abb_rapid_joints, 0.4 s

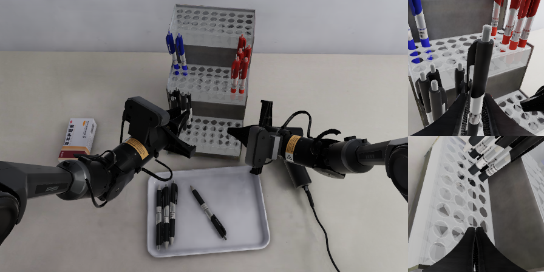R joints 14 127 -56 -57 -49 -24, 423 -36 75, 45 80 -38, 74 -11 66, 0. L joints -25 108 -39 10 -47 -8, 408 81 156, 81 -52 -27, -53 -85 2, 13. Camera 12 5 718, 52 4 -85, 4 -100 -2
T_ROB_R: MoveAbsJ [14.0,127.1,-56.4,-57.0,-49.3,-23.9], vmax, fine, tool0;
T_ROB_R: g_MoveTo 0.0;
T_ROB_L: MoveAbsJ [-25.4,107.9,-39.4,10.1,-46.9,-7.8], vmax, fine, tool0;
T_ROB_L: g_MoveTo 12.9;

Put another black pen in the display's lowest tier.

T_ROB_R: MoveAbsJ [14.0,127.6,-56.0,-57.5,-48.5,-23.4], vmax, fine, tool0;
T_ROB_L: MoveAbsJ [-25.3,110.2,-41.3,10.5,-47.9,-8.9], vmax, fine, tool0;
T_ROB_L: g_MoveTo 0.0;
